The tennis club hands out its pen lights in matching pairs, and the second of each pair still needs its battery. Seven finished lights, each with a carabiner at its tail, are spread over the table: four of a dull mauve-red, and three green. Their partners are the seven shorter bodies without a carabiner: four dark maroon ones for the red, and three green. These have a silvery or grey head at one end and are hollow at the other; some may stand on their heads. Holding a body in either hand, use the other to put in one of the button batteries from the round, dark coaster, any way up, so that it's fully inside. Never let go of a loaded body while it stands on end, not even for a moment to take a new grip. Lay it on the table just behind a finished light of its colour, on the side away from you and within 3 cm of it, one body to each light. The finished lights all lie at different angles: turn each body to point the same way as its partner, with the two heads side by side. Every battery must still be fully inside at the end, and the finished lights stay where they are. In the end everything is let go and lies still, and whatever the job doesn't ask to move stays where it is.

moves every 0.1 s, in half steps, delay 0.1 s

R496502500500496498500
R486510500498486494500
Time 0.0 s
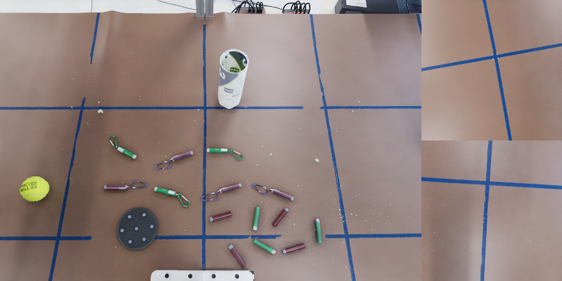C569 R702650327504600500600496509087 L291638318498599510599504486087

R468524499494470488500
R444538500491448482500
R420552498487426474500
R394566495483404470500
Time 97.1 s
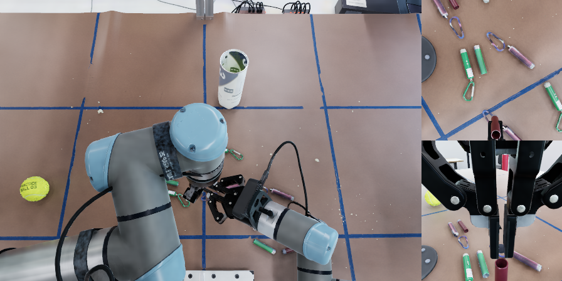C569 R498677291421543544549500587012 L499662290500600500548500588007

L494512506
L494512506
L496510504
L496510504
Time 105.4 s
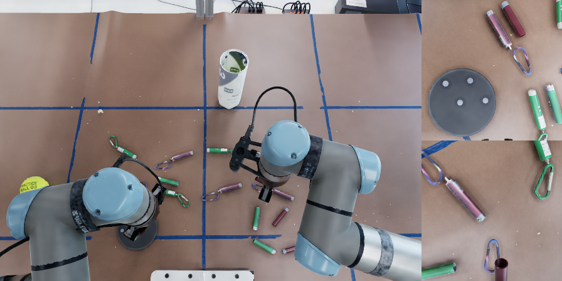C569 R545685294515599494538499592012 L466679271500600500548500588022

R536504501489498472490 L475520477
R534504501489498476490 L475518479
R532504501491498480490 L477518479
R530502503491498482490 L479516481
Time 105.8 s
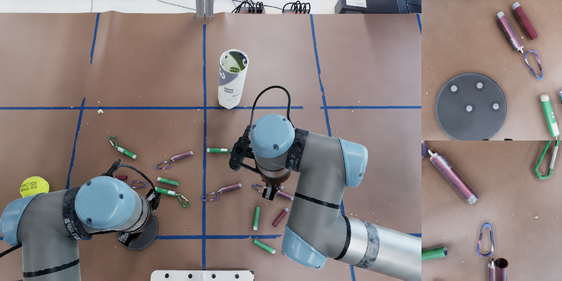C569 R550686294527596490537499593012 L462682269500600500548500588022

R528502503494498484490 L479516481
R526502503494500486490 L481516481
R524502503496500488490 L482516483
R522502503496500490490 L484514484
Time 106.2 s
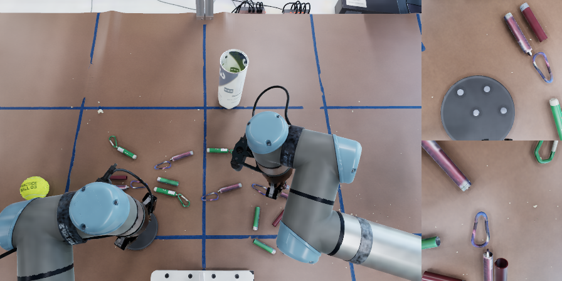C569 R553686294532594488537500593012 L460683267500600500548500588022

R520502501496500492490 L486514484
R520502501496500492490 L486512486
R518502501498500494490 L488512486
R516502502 L488510486
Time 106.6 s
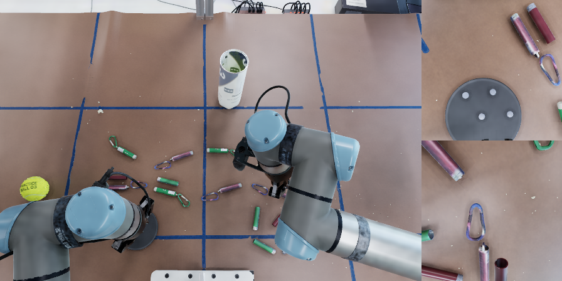C569 R555686294536592486537500593012 L459685266500600500548500588022

R514502502498500496490 L490510488
R514502504 L490508488
R514502502498498496490 L492508490
R512502502 L492506490
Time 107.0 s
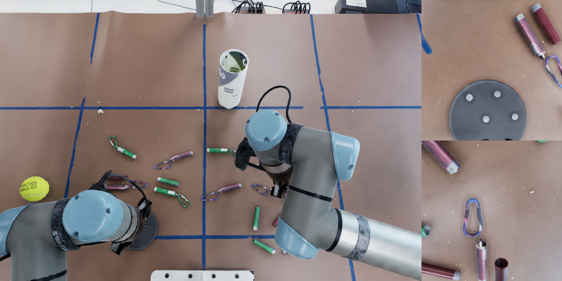C569 R557686295538592485537500593012 L457686265500600500548500588022

R510502502 L494506490
R510502502 L494506492
R510502502 L494506492
R510502502 L494506492
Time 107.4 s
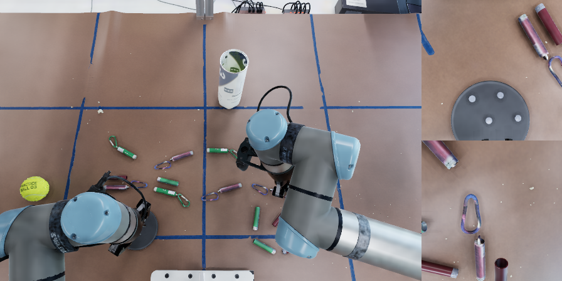C569 R558687295538591485536500593012 L457686264500600500548500588022

R510502502 L494506492
R508502502 L494506492
R508500502 L494506492
R508500502500500498490 L494506492
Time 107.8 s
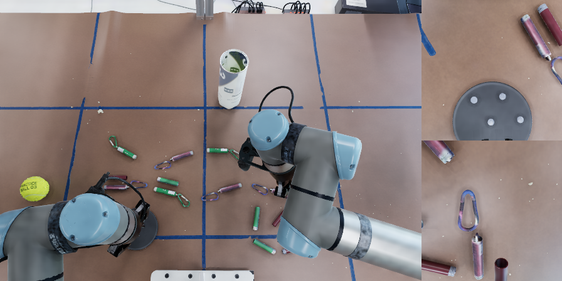C569 R560687295539591485536500593012 L456687264500600500548500588022

R508500502 L494506490
R508500502 L494506490
R508500502 L494506492
R506500502 L496504494
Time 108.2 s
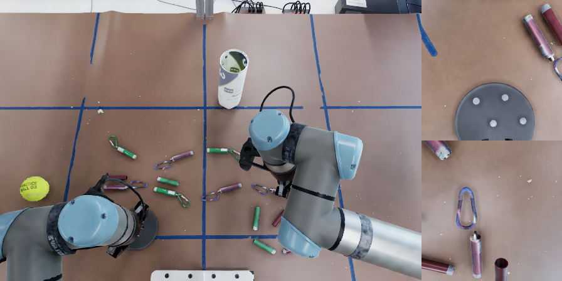C569 R560687295539591485536500593012 L455687263500600500548500588022

L496504494
L498502496
L498502496
L500502496
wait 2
